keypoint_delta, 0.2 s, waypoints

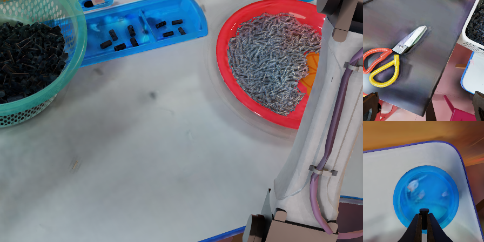R 291 708 771, 7 85 53, 97 -19 18, 5. L -329 453 60, -35 88 32, 66 -1 75, 90. Camera 765, 13 83 54, 99 -15 0

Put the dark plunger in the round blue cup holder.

R517528512500503496492505496 L500500500
